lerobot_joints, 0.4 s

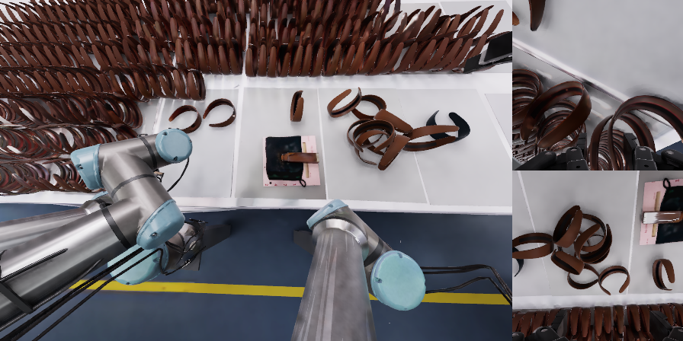R joints 45 -126 110 -95 -71 -41, 374 -368 431, 48 -1 -88, 1 100 0, 87. L joints 46 -116 147 -85 -51 -173, 289 440 135, 11 76 -64, -86 -24 -44, 42. Camera 107 6 644, 29 5 -95, 7 -100 -3
{"right_j1.pos": 44.5, "right_j2.pos": -126.4, "right_j3.pos": 110.5, "right_j4.pos": -95.3, "right_j5.pos": -70.8, "right_j6.pos": -41.3, "right_grip.pos": 100, "left_j1.pos": 46.0, "left_j2.pos": -116.4, "left_j3.pos": 147.0, "left_j4.pos": -85.4, "left_j5.pos": -51.1, "left_j6.pos": -173.2, "left_grip.pos": 48}

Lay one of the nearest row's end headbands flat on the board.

{"right_j1.pos": 44.5, "right_j2.pos": -126.4, "right_j3.pos": 110.5, "right_j4.pos": -95.3, "right_j5.pos": -70.8, "right_j6.pos": -41.3, "right_grip.pos": 100, "left_j1.pos": 37.8, "left_j2.pos": -119.6, "left_j3.pos": 146.8, "left_j4.pos": -70.6, "left_j5.pos": -52.9, "left_j6.pos": -182.4, "left_grip.pos": 48}
